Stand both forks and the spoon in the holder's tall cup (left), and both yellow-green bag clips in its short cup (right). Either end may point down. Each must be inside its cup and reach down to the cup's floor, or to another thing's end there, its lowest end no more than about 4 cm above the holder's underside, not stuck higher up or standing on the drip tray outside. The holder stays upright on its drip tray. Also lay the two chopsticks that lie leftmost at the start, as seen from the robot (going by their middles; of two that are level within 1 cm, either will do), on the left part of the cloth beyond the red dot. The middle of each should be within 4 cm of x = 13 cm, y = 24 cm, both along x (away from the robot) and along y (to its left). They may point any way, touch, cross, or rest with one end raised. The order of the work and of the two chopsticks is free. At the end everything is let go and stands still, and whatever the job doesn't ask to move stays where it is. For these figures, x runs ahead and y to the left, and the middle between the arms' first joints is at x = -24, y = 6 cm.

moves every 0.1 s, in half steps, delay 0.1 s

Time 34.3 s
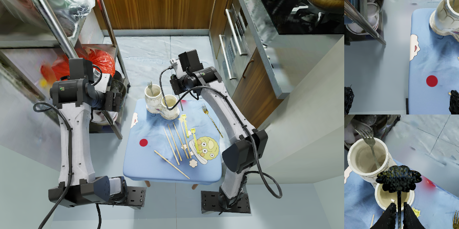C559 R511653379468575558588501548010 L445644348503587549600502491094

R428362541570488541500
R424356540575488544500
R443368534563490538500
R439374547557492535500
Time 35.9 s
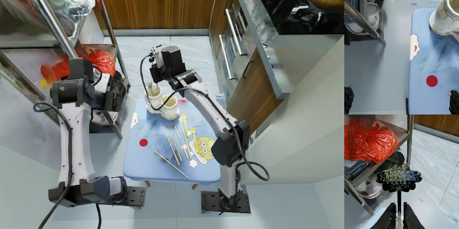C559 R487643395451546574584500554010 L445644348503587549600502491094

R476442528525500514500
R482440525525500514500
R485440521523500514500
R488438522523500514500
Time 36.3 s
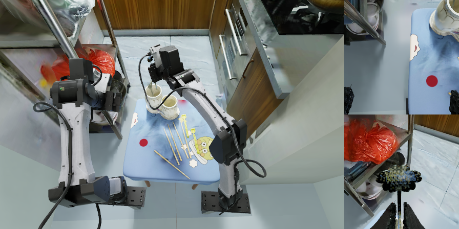C559 R485643396451546574584500555010 L445644348503587549600502491094

R488438522523500514500
R487440520523500514500
R487444520523500514500
R487446520522500512500
R487446520522500512500
R487444520522500512500
R487446520522500512500
R487446520522500512500
R487446520523500514500
R487444520523500514500
R487446520522500512500
R487446520522500512500
R487444520523500514500
R487444520523500514500
R487446520523500514500
R487446520522500512500
R487446520522500512500
R487444520523500514500
R487444520523500514500
R487446520523500514500
R487446520523500514500
R487446520522500512500
R487472518520500513509
R489500516518500511500
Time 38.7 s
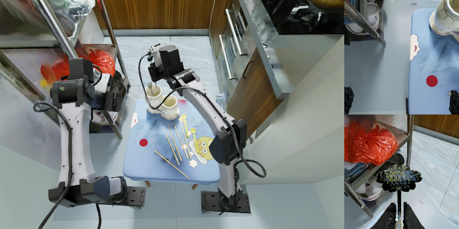C559 R485643397451545575584500554010 L445644348503587549600502491094

R491530516518500511500
R492534512518500511500
R490486512525500516500
R488460514532500519500
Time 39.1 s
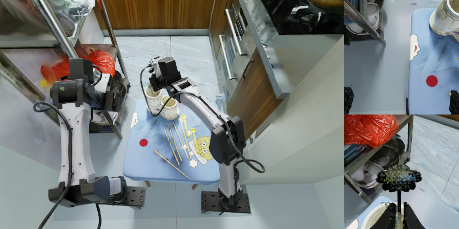C559 R486662396454554571584500554010 L445644348503587549600502491094

R489458516534500521500
R490458514532500519500
R492466512530500519500
R490464514532500519500
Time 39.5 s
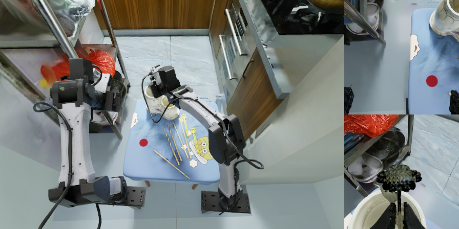C559 R486672395455555570584500554010 L445644348503587549600502491094

R490460514530500519500
R490462514529500517500
R489462516529500517500
R490468514527500516500
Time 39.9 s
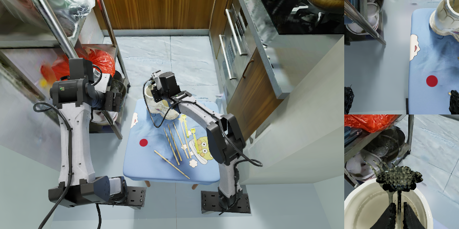C559 R486679395454554571584500554010 L445644348503587549600502491094

R492474514525500514500
R495484509518500513500
R497492507516500509500
R499494504512500508500
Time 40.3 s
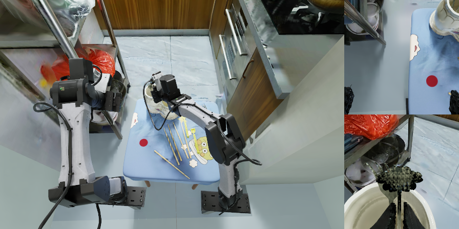C559 R485679396452548574584500554010 L445644348503587549600502491094

R501500504509500507500
R500506502507500505500
R502514500507500505500
R502520500505500503500
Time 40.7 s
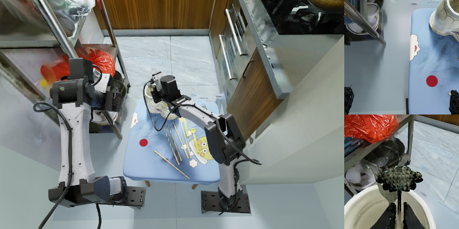C559 R485679396452545575584500554010 L445644348503587549600502491094

R504524499
R504526497
R504526497
R504526497
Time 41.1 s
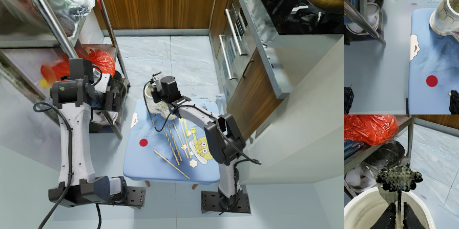C559 R485678396451543576584500554010 L445644348503587549600502491094

R504526497
R504526497
R504526497
R504526497
R503526495
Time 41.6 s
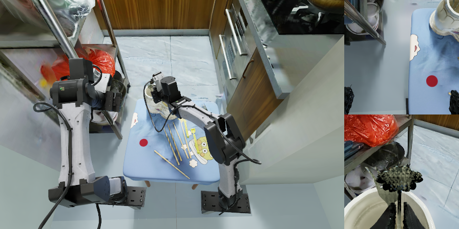C559 R485678397451542576584500554010 L445644348503587549600502491094

R503526495
R505526495
R505526495496500499514
R505526495496500499512
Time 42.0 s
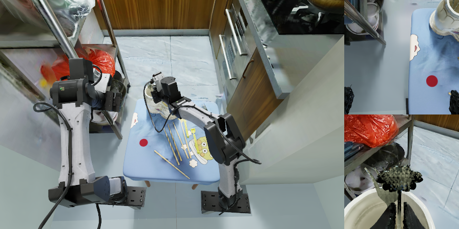C559 R485678397451542576584500554013 L445644348503587549600502491094

R506528497496500499506
R508528497
R510528498
R510528498
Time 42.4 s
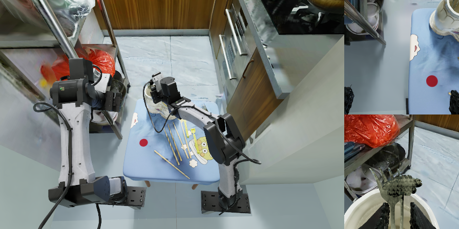C559 R484678396450542576584500555022 L445644348503587549600502491094

R524518476486502492500
R541508454475504486500
R565504440464506480500
R586500432459506477500
R579498442464506480500
R592504460464508480500
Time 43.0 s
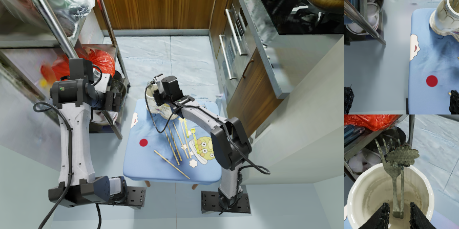C559 R490678388455555570584500554022 L445644348503587549600502491094

R603508472462508480500
R602508478464506480500
R602500478466502481500
R587474489475498486500
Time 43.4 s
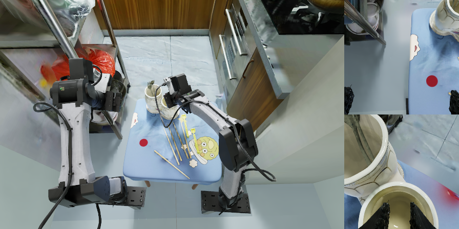C559 R506684384468575558588501547022 L445644348503587549600502491094

R574466495480494491500
R574476495478494490500
R576490493474494488500
R574500491472494489500
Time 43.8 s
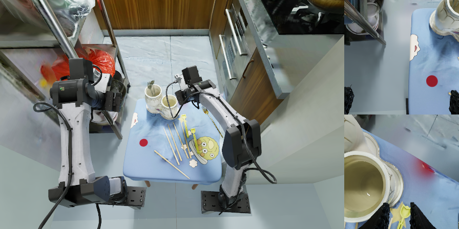C559 R521681382477585548590499544022 L445644348503587549600502491094

R577508489470494489500
R577512489470494489500
R571512490472494491500
R570518492472494491500
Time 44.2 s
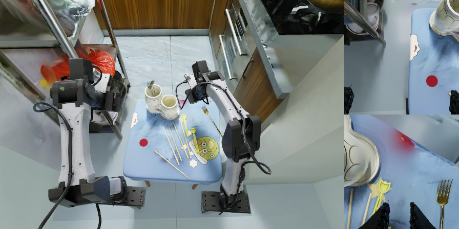C559 R534684381486593533591499542022 L445644348503587549600502491094

R571524490470496489500
R568524492472496489500
R572532492471498487500
R574538491471498485500
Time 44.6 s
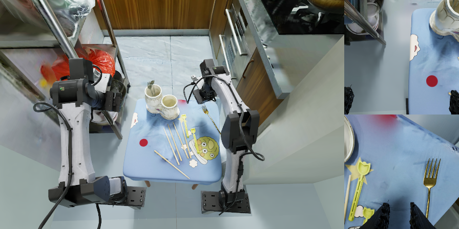C559 R545689380491598517591501541022 L445644348503587549600502491094

R574540493473498484500
R574546493471498483500
R572546492471498483500
R566542493473498484500
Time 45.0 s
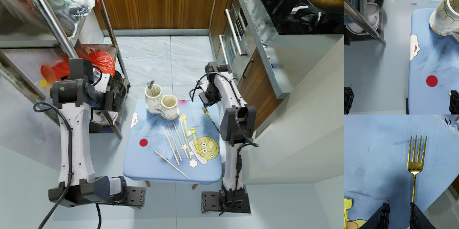C559 R555698379499600501592500540022 L445644348503587549600502491094

R551528491480498487500
R531524491486498490500
R515520495491498493500
R506524499493498495500
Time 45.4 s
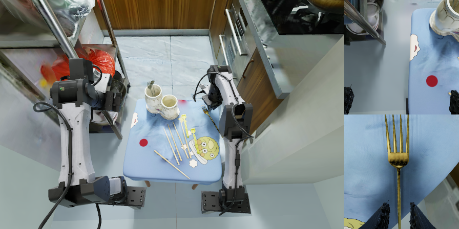C559 R561704378505599491592499539022 L445644348503587549600502491094

R504528499493498497500
R502526502495498497500
R501520504
R499524504495500497500
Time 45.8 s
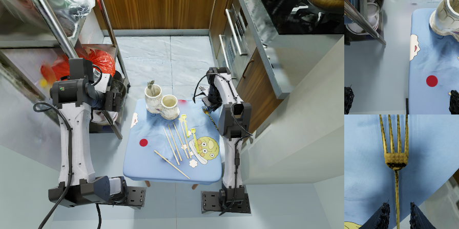C559 R562707377507599487592499539022 L445644348503587549600502491094

R496528503
R496530503
R497516507
R499510506
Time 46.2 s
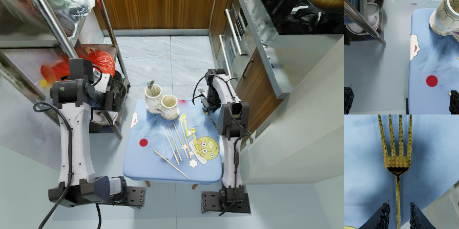C559 R562710377508599485592499540022 L445644348503587549600502491094

R499510506
R499510506
R499510506
R499510506
R499510506
R499508506
R499508506
R499508506
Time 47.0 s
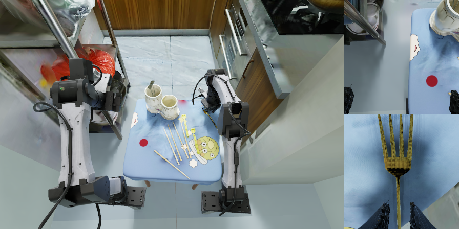C559 R561710377508599485592498539022 L445644348503587549600502491094

R499508506
R501506506
R501506506
R501508506
R501508506
R501508506
R501506506
R501506506
R501506506
R501506504
R501504506
R501504504
R501504504
R501504504
R501504504
R501504504
R499504508
R498504513502498500500
R498508513
R498506513502498502500
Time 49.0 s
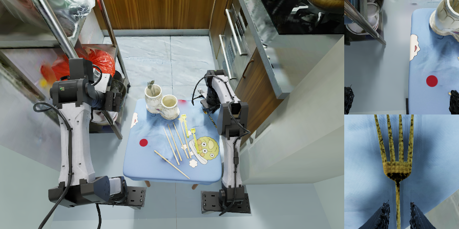C559 R561713377508598483592499540022 L445644348503587549600502491094

R498500513
R498504511502498502500
R498508511
R497508509500498500500
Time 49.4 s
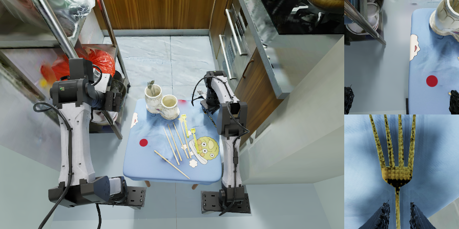C559 R562714377509598482592499540022 L445644348503587549600502491094

R497510507
R499510504498498500500
R499506506
R499508504498498500500
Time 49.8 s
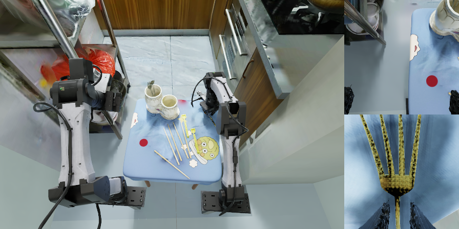C559 R561717376509598481592500540022 L445644348503587549600502491094

R500500500500500500500
hold
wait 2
R500500500500500500494
R500500500500500500494
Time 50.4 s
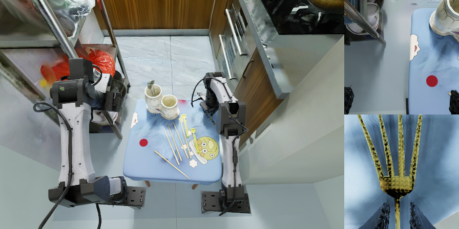C559 R562717377509598481592499540021 L445644348503587549600502491094

R500500500500500500489
R500500498500500500490
R498500498500500500493
R498500498500500502494
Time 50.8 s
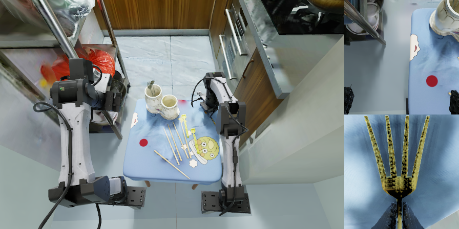C559 R562717377509598481592499540009 L445644348503587549600502491094

R498500498500500502495
R498500498500500502495
R510472498500500502504
R522444500
R504404510512498508500
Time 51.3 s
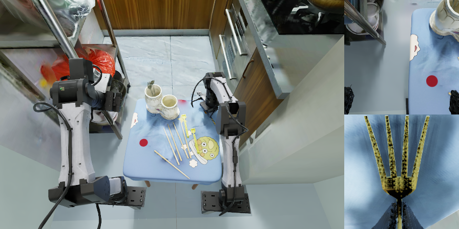C559 R562717377510598481592499540009 L445644348503587549600502491094

R478368516523496514500
R451356512530496521500
R429336512539494528500
R437352509535494524500
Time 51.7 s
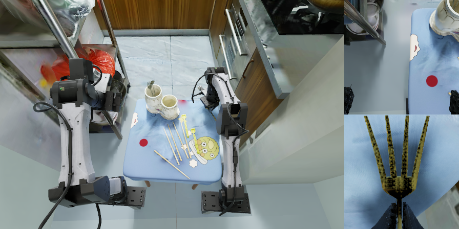C559 R560708380507599489592498540009 L445644348503587549600502491094

R423344513541494527500
R418348516546496529500
R410340518551496534500
R428362517544498529500
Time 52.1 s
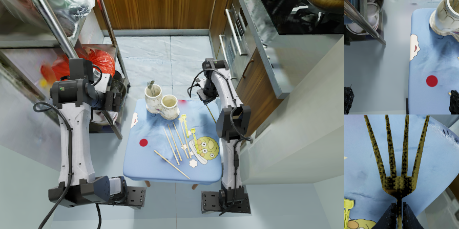C559 R551692382499600504590499543009 L445644348503587549600502491094

R426358519548496530500
R426362519550496532500
R414348521557496535500
R430366516548496530500
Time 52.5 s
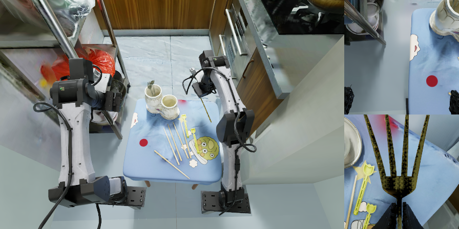C559 R541679383490598520590500544009 L445644348503587549600502491094

R428358517552496534500
R427358515555496535500
R421348512559494538500
R433360514552494532500
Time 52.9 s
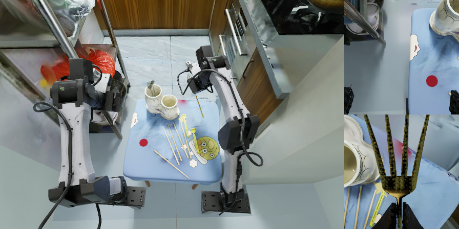C559 R532668384481592535589501546009 L445644348503587549600502491094

R432350516557494535500
R431352514559494536500
R422344507563492538500
R436354505556492533500
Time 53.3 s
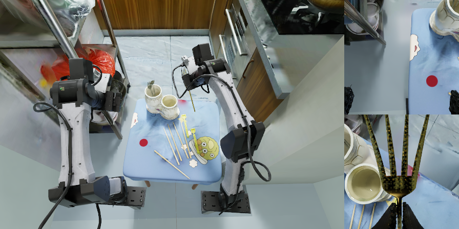C559 R523658384472582549588502547009 L445644348503587549600502491094

R436342507561492536500
R438342505563492538500
R450362503554494533500
R443350500561492534500
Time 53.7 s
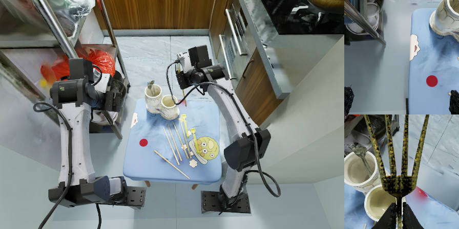C559 R515650384464570561587502549009 L445644348503587549600502491094

R441340500565492537500
R455354498558494533500
R447352501561494534500
R442352504565496535500
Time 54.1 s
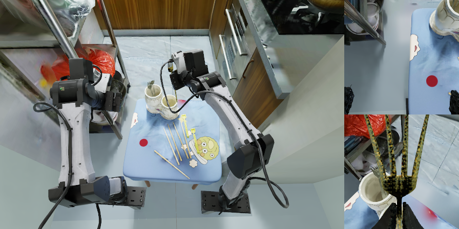C559 R507644384456557569585502553009 L445644348503587549600502491094

R427370515556498531500
R421376526547500526500
R428382539540502521500
R447400544534504519500
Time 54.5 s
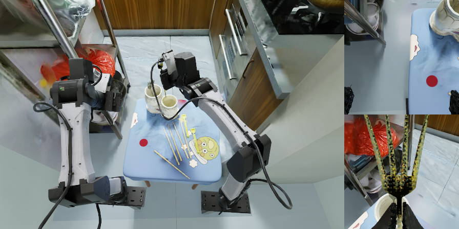C559 R495639384450544574583501556009 L445644348503587549600502491094

R456418540527504516500
R463422531525504516500
R462414529525504516500
R466414524525502516500
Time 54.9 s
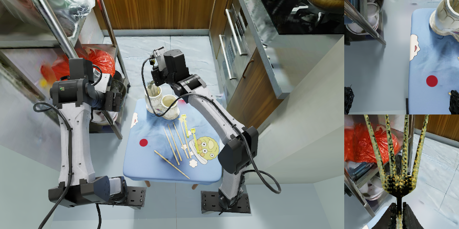C559 R487640389450542576583500555009 L445644348503587549600502491094

R471414521525502516500
R479418518523502516500
R479420518523502516500
R479418518523502516500
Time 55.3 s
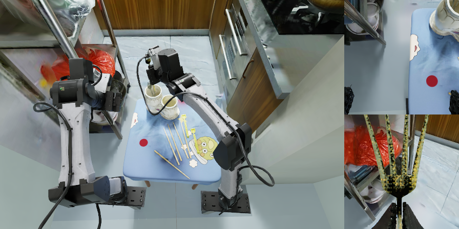C559 R483640391450542576584500555009 L445644348503587549600502491094

R479418518523502514500
R478418516523502514500
R486418513523502514500
R491422508521502515500
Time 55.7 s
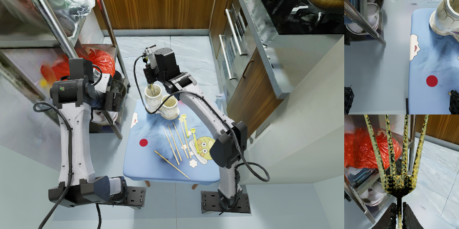C559 R480640393450540577584500555009 L445644348503587549600502491094

R495422507521500515500
R495422507521500515500
R495422507521500515500
R495422507521500515500
R495422507521500515500
R495422507521500515500
R495426507520500513500
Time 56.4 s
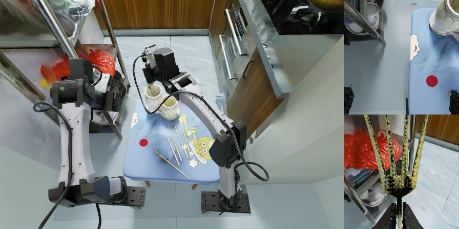C559 R480639393450539577584500554009 L445644348503587549600502491094

R497438505516500511500
R498460502512500508500
R500476502507500505500
R500480500505500503500
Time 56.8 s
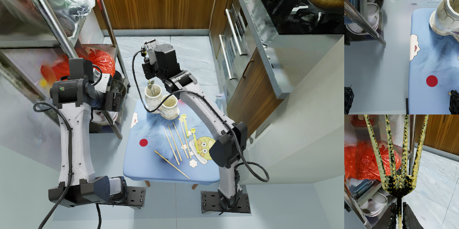C559 R479632394449533579584500554009 L445644348503587549600502491094

R500482500505500503500
R500482500505500503500
R500484500
R500484500
R500484500
R500484500
R500484500
R500484500
R500484500
R500484500
R500486500
R500486500
